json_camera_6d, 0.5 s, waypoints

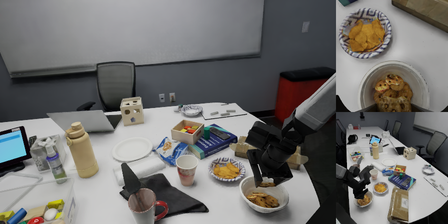R 324 239 667, 5 60 80, 100 -8 0, 58. Camera 620, -10 -91 -41
{"arm": {"position": [0.324, 0.239, 0.667], "rotation": [-0.058, -0.797, 0.601, 0.997, -0.076, -0.004], "gripper": 0.058}}

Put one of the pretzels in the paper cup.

{"arm": {"position": [0.156, 0.176, 0.744], "rotation": [-0.034, -0.892, 0.450, 0.996, -0.065, -0.054], "gripper": 0.056}}
